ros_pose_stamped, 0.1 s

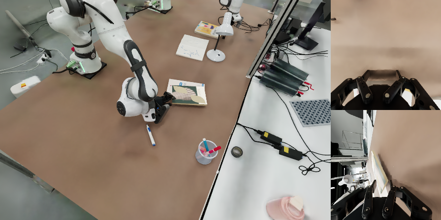R 621 -537 46, 37 79 -48, -21 -43 -88, 48. L 675 393 -1, 0 -1 -100, 5 -100 1, 88. Camera 861 -1163 862, -24 54 -80, 88 47 6
right_pose: {position: {x: 0.6206, y: -0.5369, z: 0.0456}, orientation: {x: -0.840, y: 0.189, z: -0.109, w: 0.497}}
right_gripper: {position: 0.0478}
left_pose: {position: {x: 0.6748, y: 0.3931, z: -0.0006}, orientation: {x: 1.000, y: 0.023, z: 0.001, w: 0.003}}
left_gripper: {position: 0.0884}

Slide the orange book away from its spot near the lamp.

right_pose: {position: {x: 0.6377, y: -0.5204, z: 0.0399}, orientation: {x: -0.836, y: 0.186, z: -0.110, w: 0.504}}
left_pose: {position: {x: 0.6540, y: 0.3938, z: 0.0033}, orientation: {x: 1.000, y: 0.024, z: -0.001, w: 0.002}}
left_gripper: {position: 0.0888}
